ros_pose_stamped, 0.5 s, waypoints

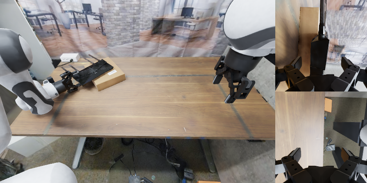R 323 -261 306, -2 -1 -100, -100 0 2, 85. L 662 416 81, 75 -66 -7, 7 -3 100, 85. Camera 16 18 628, 69 2 -72, 1 -100 -2
right_pose: {position: {x: 0.3225, y: -0.2610, z: 0.3062}, orientation: {x: 0.708, y: -0.706, z: -0.002, w: 0.013}}
right_gripper: {position: 0.0850}
left_pose: {position: {x: 0.6622, y: 0.4158, z: 0.0810}, orientation: {x: 0.665, y: 0.309, z: 0.272, w: 0.624}}
left_gripper: {position: 0.0849}

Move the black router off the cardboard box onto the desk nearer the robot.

left_pose: {position: {x: 0.6688, y: 0.4134, z: 0.0820}, orientation: {x: 0.664, y: 0.304, z: 0.281, w: 0.622}}
left_gripper: {position: 0.0251}
